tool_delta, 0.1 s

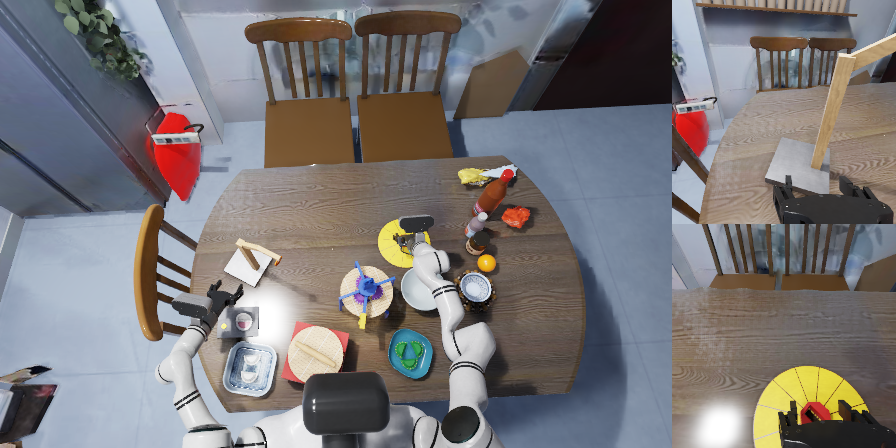R 215 1228 516, -6 81 59, 100 0 10, 56. L -349 1180 328, 18 59 79, 98 -3 -21, 64. Camera 1302, -2 91 41, 100 2 0

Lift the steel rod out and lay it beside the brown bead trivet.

R498503499500500500497
